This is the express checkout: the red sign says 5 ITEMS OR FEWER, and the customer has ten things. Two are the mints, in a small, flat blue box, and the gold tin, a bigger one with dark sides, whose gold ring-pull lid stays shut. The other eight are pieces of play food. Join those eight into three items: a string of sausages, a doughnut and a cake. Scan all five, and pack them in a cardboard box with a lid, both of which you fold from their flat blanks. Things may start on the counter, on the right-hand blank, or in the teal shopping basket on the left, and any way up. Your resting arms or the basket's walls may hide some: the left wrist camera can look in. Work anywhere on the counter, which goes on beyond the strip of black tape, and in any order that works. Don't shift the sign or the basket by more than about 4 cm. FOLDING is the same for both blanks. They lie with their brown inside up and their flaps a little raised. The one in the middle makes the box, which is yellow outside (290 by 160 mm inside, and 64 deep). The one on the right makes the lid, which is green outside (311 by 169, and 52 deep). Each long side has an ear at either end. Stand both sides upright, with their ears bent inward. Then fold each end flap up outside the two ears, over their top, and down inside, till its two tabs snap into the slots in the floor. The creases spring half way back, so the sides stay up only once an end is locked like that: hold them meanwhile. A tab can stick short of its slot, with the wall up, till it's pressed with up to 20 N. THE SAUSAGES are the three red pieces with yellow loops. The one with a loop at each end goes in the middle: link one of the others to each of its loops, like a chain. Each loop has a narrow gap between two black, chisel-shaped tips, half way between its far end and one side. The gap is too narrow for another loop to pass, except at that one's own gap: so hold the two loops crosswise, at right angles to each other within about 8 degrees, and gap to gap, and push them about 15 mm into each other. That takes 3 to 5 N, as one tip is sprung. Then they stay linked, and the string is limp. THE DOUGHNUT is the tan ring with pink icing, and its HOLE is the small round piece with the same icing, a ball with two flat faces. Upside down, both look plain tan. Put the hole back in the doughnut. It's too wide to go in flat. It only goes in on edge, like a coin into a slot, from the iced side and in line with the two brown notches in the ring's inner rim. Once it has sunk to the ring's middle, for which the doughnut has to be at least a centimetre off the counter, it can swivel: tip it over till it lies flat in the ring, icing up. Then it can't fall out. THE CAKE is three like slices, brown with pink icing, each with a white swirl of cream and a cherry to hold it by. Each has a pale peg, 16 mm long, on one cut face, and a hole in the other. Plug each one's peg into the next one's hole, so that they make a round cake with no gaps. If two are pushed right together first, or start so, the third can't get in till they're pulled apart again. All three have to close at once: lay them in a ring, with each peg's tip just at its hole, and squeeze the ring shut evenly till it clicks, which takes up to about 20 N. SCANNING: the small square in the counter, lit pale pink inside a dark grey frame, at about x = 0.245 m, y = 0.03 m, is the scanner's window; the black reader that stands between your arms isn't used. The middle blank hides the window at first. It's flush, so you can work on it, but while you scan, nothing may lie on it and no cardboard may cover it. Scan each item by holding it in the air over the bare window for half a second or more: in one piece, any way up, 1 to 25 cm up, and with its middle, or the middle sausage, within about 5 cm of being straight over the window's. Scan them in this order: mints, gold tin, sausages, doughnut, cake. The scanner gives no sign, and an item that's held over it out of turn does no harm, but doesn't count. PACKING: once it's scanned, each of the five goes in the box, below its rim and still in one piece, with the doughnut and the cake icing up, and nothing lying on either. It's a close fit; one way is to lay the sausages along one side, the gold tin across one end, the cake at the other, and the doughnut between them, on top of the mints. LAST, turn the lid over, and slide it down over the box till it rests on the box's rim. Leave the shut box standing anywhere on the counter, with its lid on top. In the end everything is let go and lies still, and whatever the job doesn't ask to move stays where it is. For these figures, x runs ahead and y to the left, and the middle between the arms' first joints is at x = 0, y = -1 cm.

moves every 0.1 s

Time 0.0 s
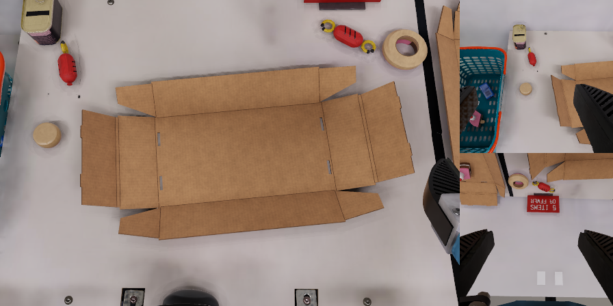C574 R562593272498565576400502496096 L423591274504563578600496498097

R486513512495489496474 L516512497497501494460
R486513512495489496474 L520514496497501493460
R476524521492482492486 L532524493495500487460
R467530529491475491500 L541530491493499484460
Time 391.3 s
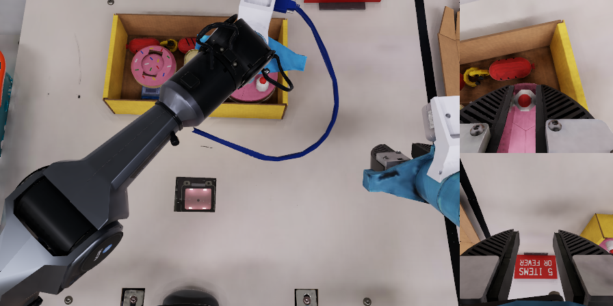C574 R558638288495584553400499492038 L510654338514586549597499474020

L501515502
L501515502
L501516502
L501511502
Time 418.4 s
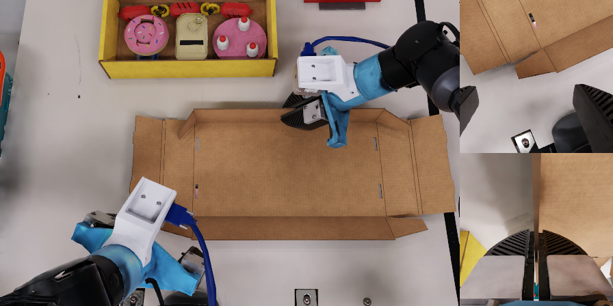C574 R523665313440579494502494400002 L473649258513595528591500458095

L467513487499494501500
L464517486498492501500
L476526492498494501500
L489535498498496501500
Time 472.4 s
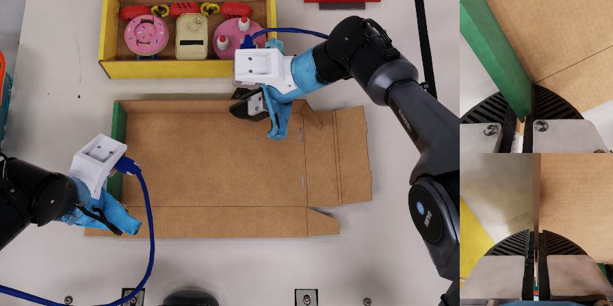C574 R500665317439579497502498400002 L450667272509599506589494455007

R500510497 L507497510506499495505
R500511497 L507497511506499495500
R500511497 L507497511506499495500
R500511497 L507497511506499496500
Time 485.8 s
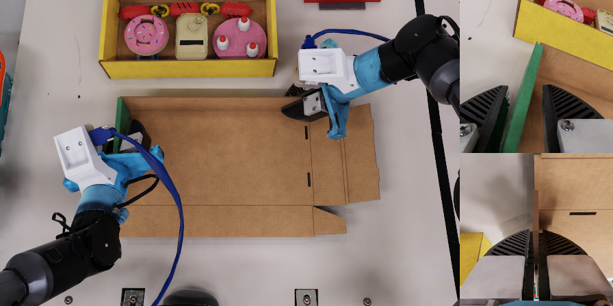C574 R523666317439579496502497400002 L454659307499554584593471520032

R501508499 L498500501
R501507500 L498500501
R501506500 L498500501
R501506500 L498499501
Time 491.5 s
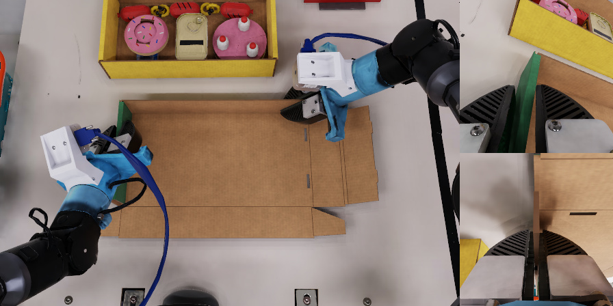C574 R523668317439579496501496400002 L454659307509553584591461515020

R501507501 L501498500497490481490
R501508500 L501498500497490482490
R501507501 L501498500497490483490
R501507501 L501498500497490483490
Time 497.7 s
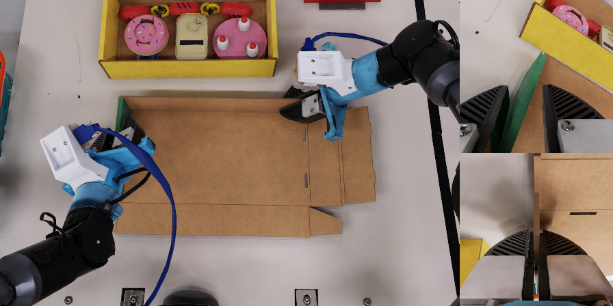C574 R523668318438579497500496400002 L453657307498555583586459529032

R503504499 L500504502502508515500
R503504499501497498499 L501507502501508515500
R503504499501497498499 L501509501501508514500
R503504499501497498499 L502508501501508514500
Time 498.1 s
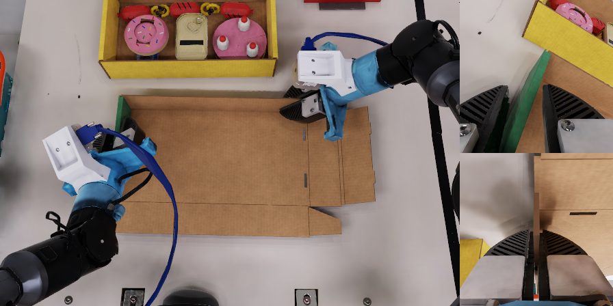C574 R523668318438579497499496400002 L452659307496556583588462529032

R503504499501497498499 L503506501502508513500
R503504499501497498499 L503505500501508512500
R503504499501497498499 L504503500501509512500
R503504499501497498499 L504503500501509512500
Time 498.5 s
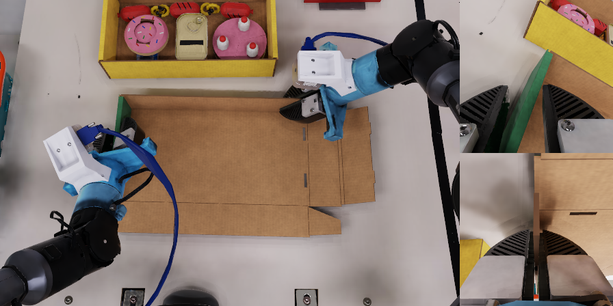C574 R523668318438579497499495400002 L452659307495555583587462530032

R503504499501497499499 L504503500501509512467
R503504499501497499499 L504504500501509512467
R502504498 L502503501501507510473
R501504498 L501503501500505509474
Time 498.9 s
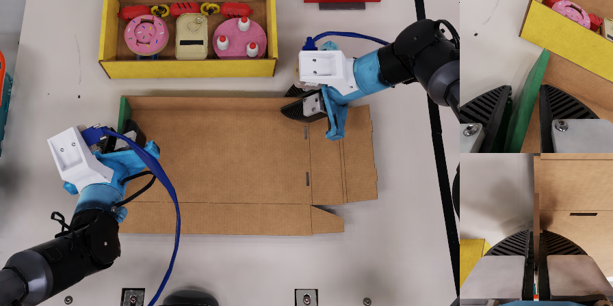C574 R523668318438579497500497400002 L453659307497555584590465526026

R501503498 L501503501500505508475
R501503498 L501503501501505508475
R501503498 L501503501501504507490
R501504497 L501503501500504507490
R501504497 L500503501500504507490
R501504498 L501503501500504507490
R501503498 L501503501501505507490
R501503498 L501503501501505507490
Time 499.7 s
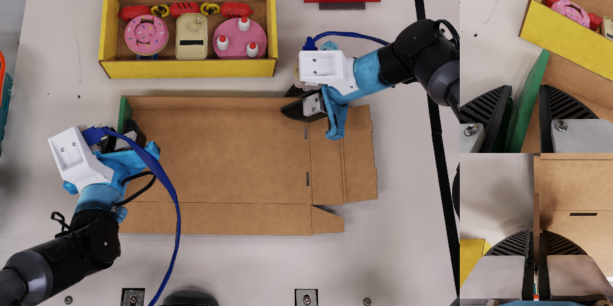C574 R523668318438579497500497400002 L453659307497555584591466525026

R501503498 L500504501500504507490
R501504497 L500503501500504507490
R501504497 L500503501500504507490
R501504497 L501503501500504507490
R501504497 L501503501500504507490
R501503498 L501503501500504507490
R501503497 L501503501500504507490
R501504497 L501503501500504506490
R501504497 L501503501500504506490
R501505497 L501503501500503504490
R501506498 L501504501500503502490
R501507497 L501504501500502500490
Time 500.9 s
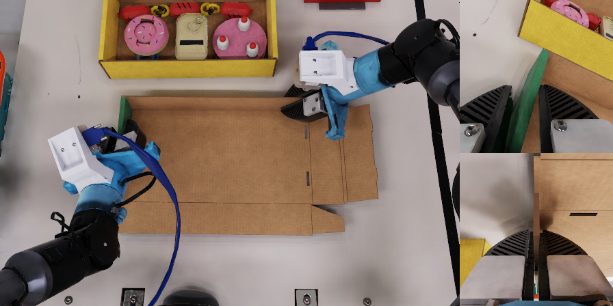C574 R523668318438579498500497400002 L453659307498554584590465525025

R501508497 L501504500500502499490
R501509497 L501504500500501498490
R500510497 L501504500500501497490
R500511496 L500503500500501496490
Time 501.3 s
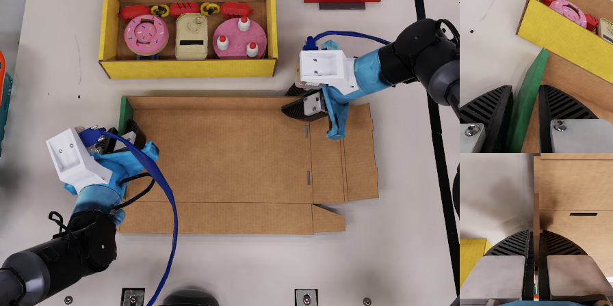C574 R523668319438579498501498400002 L454659307501554584588460525025

R500512496 L500503501500500496490
R500511496 L500503501499500496490
R500511496 L499503501500499496490
R500511495 L499503501500499495490
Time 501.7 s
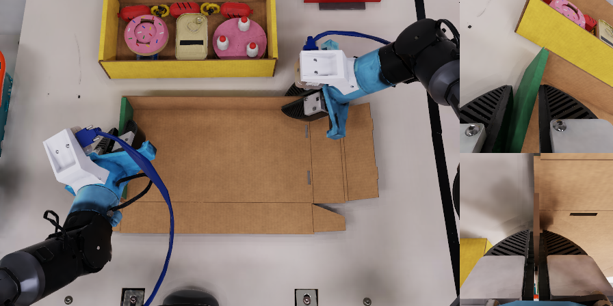C574 R524668319438579498501498400002 L454660307503554584586456525024

R500511495 L499503501500498494490
R500511495 L499503501499498494490
R500511495 L499503501499498494490
R500511495 L499503501499497493490
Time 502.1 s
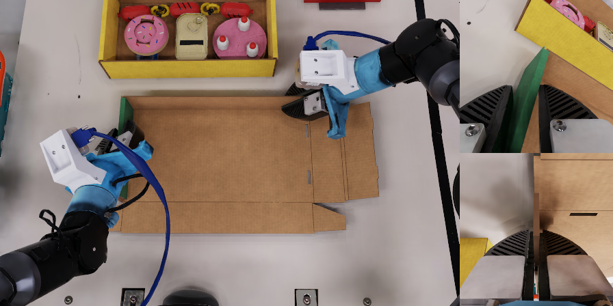C574 R524668319438579499501499400002 L454659307506554584584452525024

R500511495 L499503501499497492490
R500511495 L499503501499497493490
R500511495 L499503500499496493490
R500511494 L499503500499496494490
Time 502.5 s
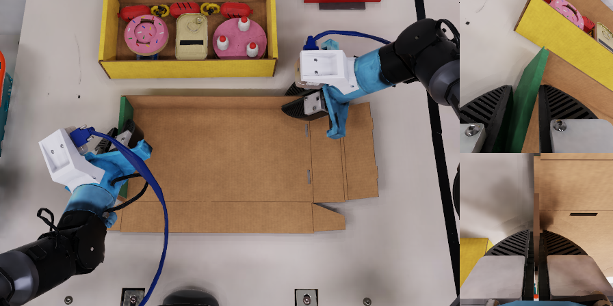C574 R524668319438579499501499400002 L454659307507554584584451524025

R500511494 L499503500499496494490
R500511494 L499503500499496494490
R500511494 L499503500499496494490
R500511494 L499503499499496494490
R500511494 L499503499499496494490
R500511494 L499503500499496494490
R500511494 L499503500499496494490
R500511494 L499503500499496494490
R500511494 L499503499499496494490
R500512494497499499499 L499503499499496494490
R500511494 L499503500499496494490
R500511494 L499503500499496494490
R500511494 L499503499499496493490
R500511494 L499503499499496492490
R500511494 L499503500499496490490
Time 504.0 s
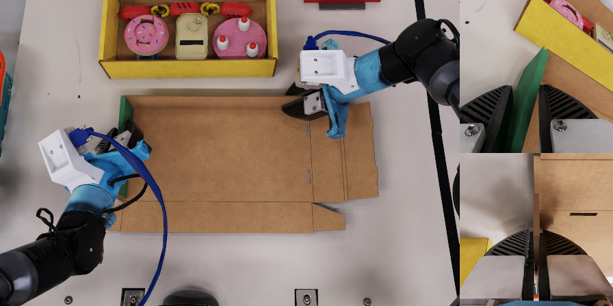C574 R524668319438579499501499400002 L454659307508553584583450524025

R500511494 L499503500498495490490
R500511494 L499503499498495489490
R500511494497499499499 L499503499498495489490
R500511494497499498499 L499503499498494488490
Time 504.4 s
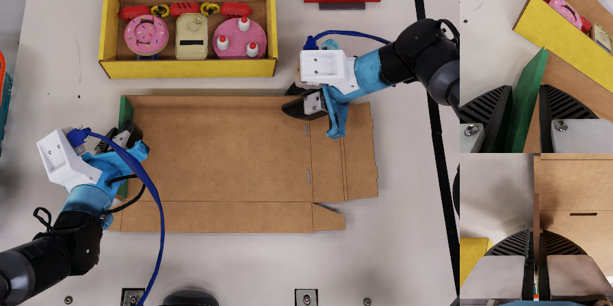C574 R524668319438579499501499400002 L454659307510553585582448523026

R500511494497499498499 L500503499498494487490
R500511494497499499499 L500503499497494487490
R500511494497499499499 L499503499497493486490
R500511494497499499499 L499503499497493487490
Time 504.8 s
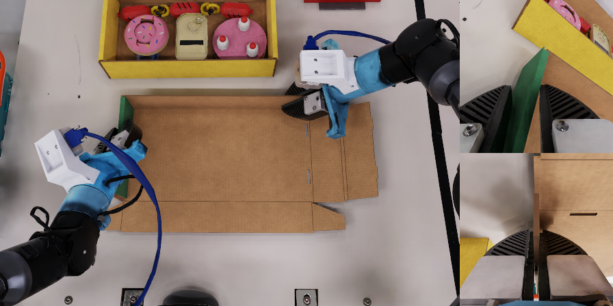C574 R524668319438579499501499400002 L454659307511552585581445523027

R500511494497499499499 L499503499497493487490
R500511494497499498499 L499503499497493488490
R500511494497499498499 L499504499497493488490
R500511494497499499499 L499503499497493489490
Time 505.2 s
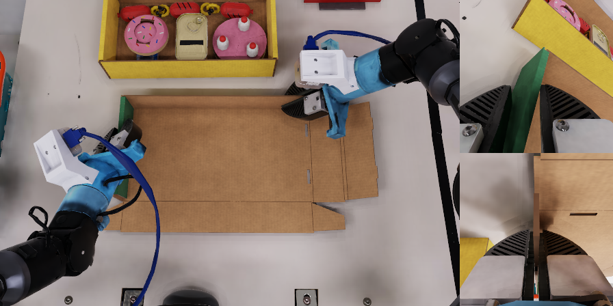C574 R524668319438579499501499400002 L454659307512552585580444523027

R500511494497499499499 L499503499497493489490
R500511494497499499499 L499504499497493489490
R500511494497499499499 L499503499497493489490
R500511494497499498499 L499503499497493489490
R500511494497499498499 L499504499497493489490
R500511494497500499499 L499504499497493489490
R500511494497500499499 L499503499497493489490
R500511494497499498499 L499503499497493489490
R500511494497499498499 L499504499497493490490
R500511494497499499499 L499504499497493490490
R500510496497500499499 L499503499498496496490
R500509498497499499499 L499502499498498502490
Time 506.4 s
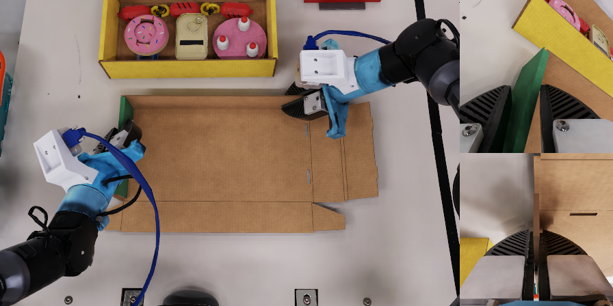C574 R523668319438579499501499400002 L454659307512552584580444523027

R500508497497499498499 L499502499499499506490
R500507497497499498499 L499503499499501509490
R500506497 L498503499500503512490
R501505497 L498503499500504515490
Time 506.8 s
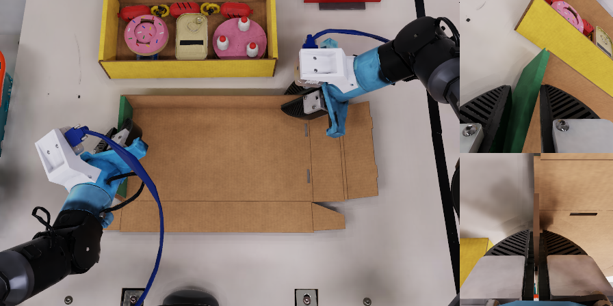C574 R523668319438578498501498400002 L454659307508553584581447526027

R501503497 L498502499500507519517
R501501497 L499501499501509522517
R502502497 L499501499501509520514
R502502497 L502501500501510518500
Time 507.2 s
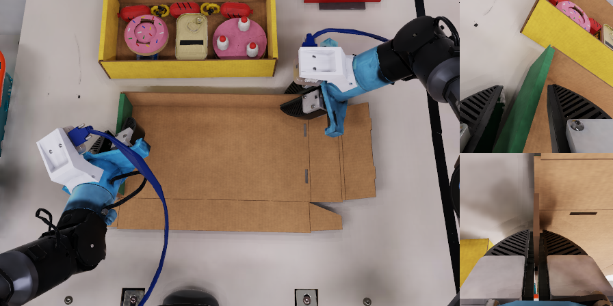C574 R523668320438578498499496400002 L452660307503555583584454528042

R502502496 L503490501502509516500
R502502496 L503480501502509515500
R502502496 L503473500502509516500
R502502496 L503470500502509516500
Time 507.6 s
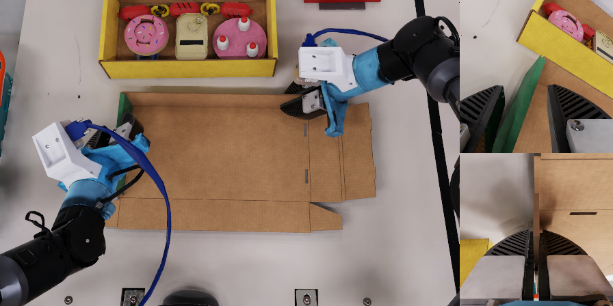C574 R523668320438578498499496400002 L453654308501555584585456528042

R502502496 L503470499501510516500
R501501497 L502471499501509516500
R501501497 L502481499501509515500
R501501497 L502491499501509515500
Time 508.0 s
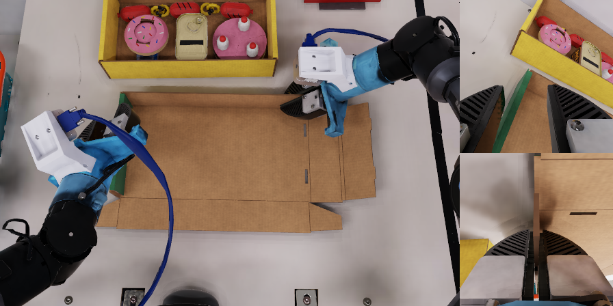C574 R523668319438578497499496400002 L453646307500555584586458527042

R501501497 L502497499501509514500
R501501497 L502498500501509514500
R501501497 L502497501502509513500
R501501497 L502497501502509513500
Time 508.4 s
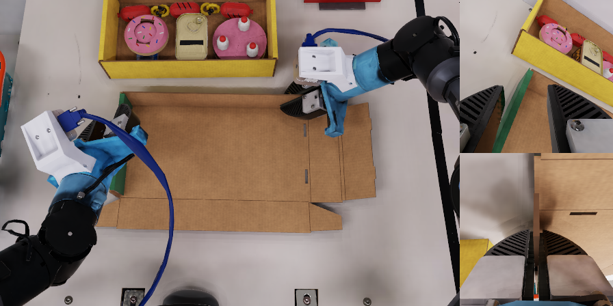C574 R523668319438578497499496400002 L453646307500555583587459528042

R501501497 L502497501502509513500
R501501498 L502497501502509513500
R501501498 L502498501502509513500
R501501498 L502498501502509513500
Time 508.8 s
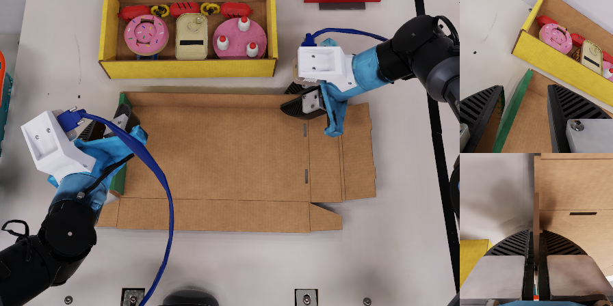C574 R523668319439579497499496400002 L453646307500555583587459528042

R501501498 L502498501502509513500
R501500498 L502498501502509513500
R501501498 L502498501502509513500
R501501498 L502498500502508512500
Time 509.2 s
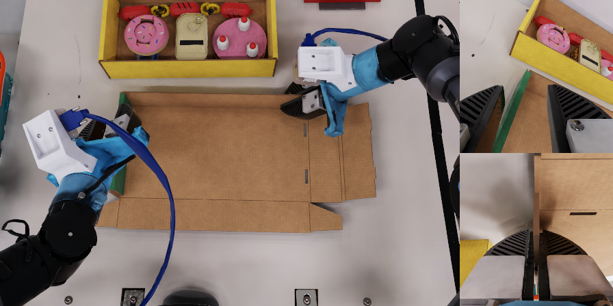C574 R523668319439579497499496400002 L454645307501555584589461524042

R501501498 L501499500501506510500
R501501498 L499500500500504508500
R500500498 L497500500500503507500
R500500498 L499500500501504506500
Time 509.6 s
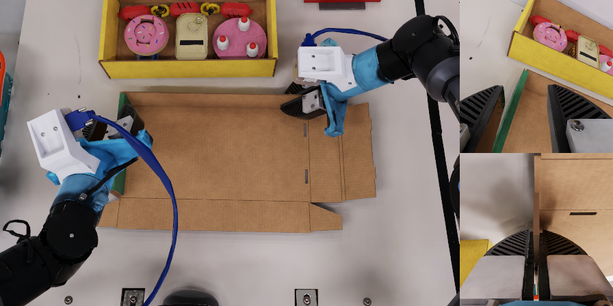C574 R523668319439579497499496400002 L454645307502554584591464521042

R501501498 L505499501501507507500
R501501498 L513496502501513509500
L522495502501520511500
L531492501502527513500
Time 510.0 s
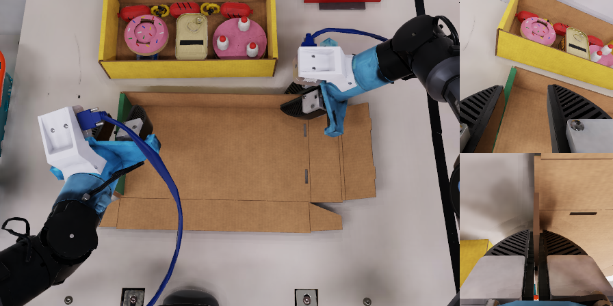C574 R523668319439579497500496400002 L459644307510554583595469509042

L537489500503532516500
L540487496505536519500
L540488492506540522500
L538490487508543525500
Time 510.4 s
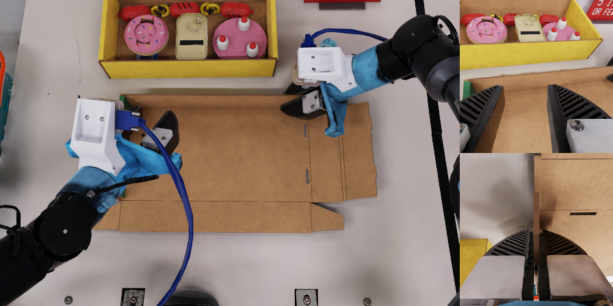C574 R523668319439579497501496400002 L472641305533555577594484471042

L535492482509545528500
L529495476510547530500
L520499473511548532500
L511503470511547533500
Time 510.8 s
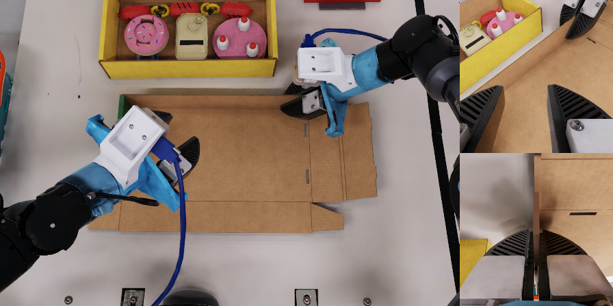C574 R523668319439579497501497400002 L481641296551562560568513428042

L501507469511547534500
L491510469510545534500
L481512471509544534500
L473512472507541533500
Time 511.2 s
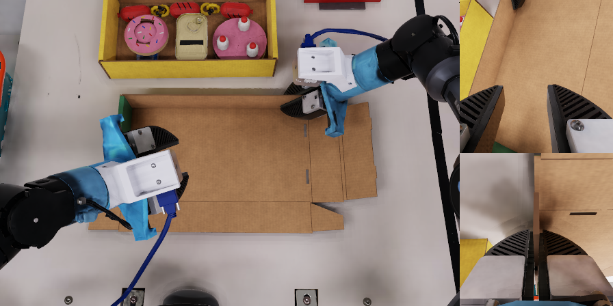C574 R523668319439579497501497400002 L478644286551577539518535408042

L467511475506538531500
L463510478505534529500
L462508481503530527500
L463506484502526524500
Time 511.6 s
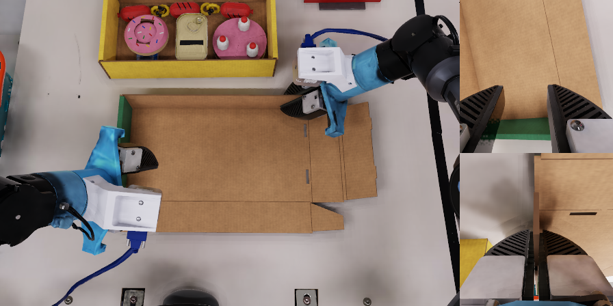C574 R523668319439579497501497400002 L465648278536589526475536410042

L467504487501522520500
L474502491501518515500
L483501494500513510500
L491499497500508505500
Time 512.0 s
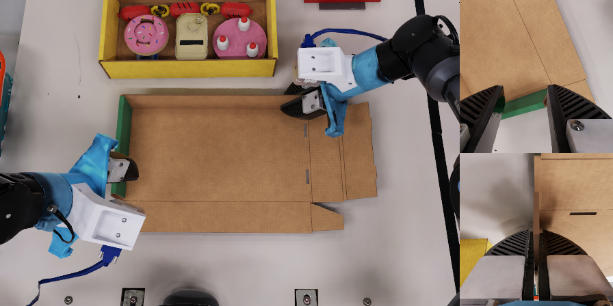C574 R523668319439579497501497400002 L457648276526594521457531415042

L496499499501506502500
L498499500501505501500
L499499500501505501500
L499500499501504501500
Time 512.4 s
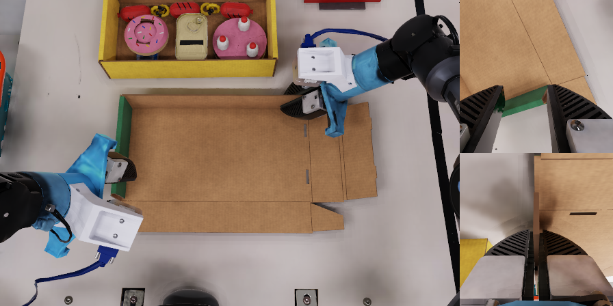C574 R523668319439579497501497400002 L457648276525594521456531416042

L500500499501504501500
L497506503502497504500
L494512506503490507500
L494519507504488507500
L494525506503490506500
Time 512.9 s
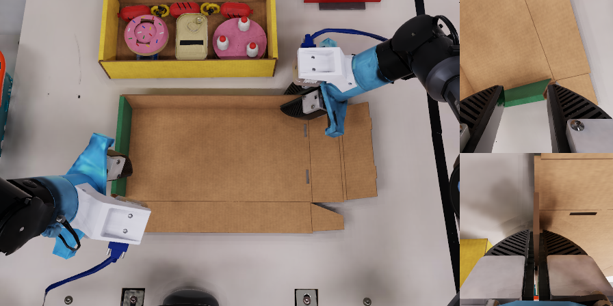C574 R523668319439579497501497400002 L455650278517595527465532412042

L496529503501496505500
L499528501500500503500
L500523499500503502500
L501520499500504502500
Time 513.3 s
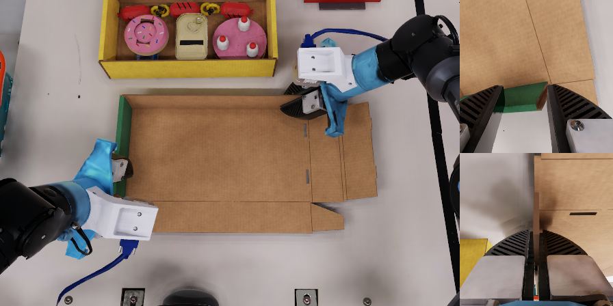C574 R523668319439579497501497400002 L454657278514595529469532410042

L501518499500504502500
L501517499499504502500
L501516499499504502500
L501515499499504502500
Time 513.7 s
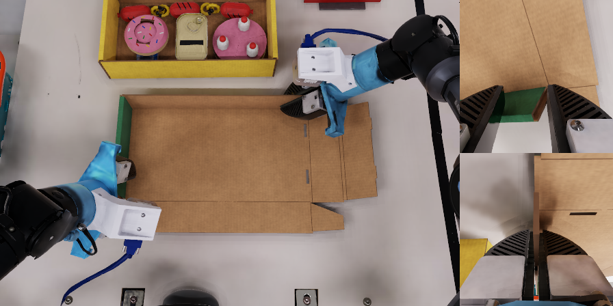C574 R523668319439579497501497400002 L454661278514595529469532410042

L501515499499504501500
L500515499499504501500
L500512499499504502500
L500509499499504502500
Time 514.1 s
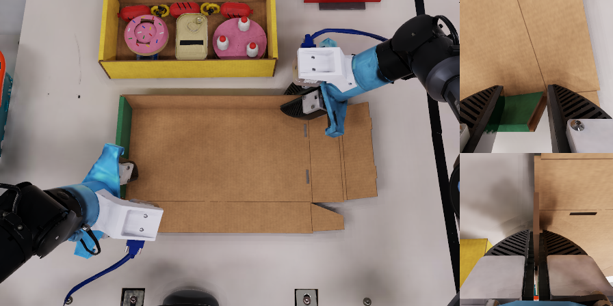C574 R523668319439579497501497400002 L455663278514595529469532410042

L500507499499504501500
L500506499500504501500
L500506499500504501500
L500506499500504501500
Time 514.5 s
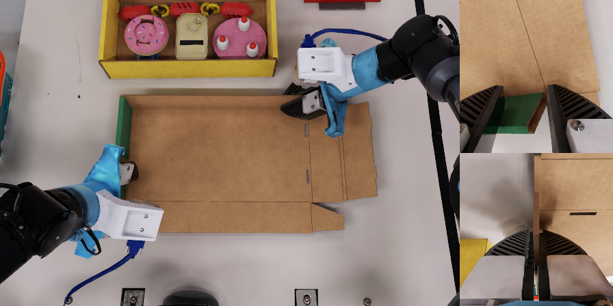C574 R523668319439579497501497400002 L455664278514595529469532411042

L500505499499503501500
L500505499499503502500
L500505499499504502500
L499505499499503501500
L500505499500504501500
